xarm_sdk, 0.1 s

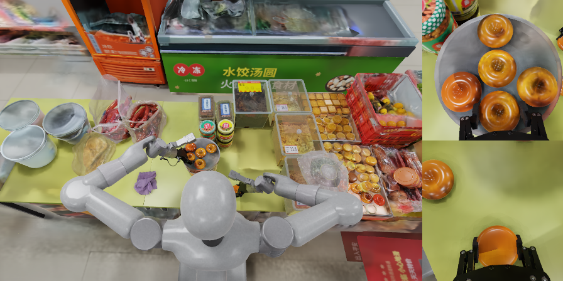R 315 -132 23, 18 46 -87, 93 -38 -1, 52. L 434 142 197, 28 -50 -82, -87 -50 0, 60. Camera -121 -10 1284, 52 3 -85, 4 -100 -1
right.set_servo_cartesian([315.5, -131.6, 22.9, -179.6, -29.6, 67.6])
right.set_gripper_position(624)
left.set_servo_cartesian([434.2, 142.3, 197.5, 179.9, -34.9, -60.1])
left.set_gripper_position(726)

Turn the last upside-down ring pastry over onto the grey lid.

right.set_servo_cartesian([318.0, -129.5, 39.8, -177.1, -30.6, 65.9])
right.set_gripper_position(131)
left.set_servo_cartesian([433.0, 140.0, 213.3, 181.0, -37.4, -60.8])
left.set_gripper_position(848)
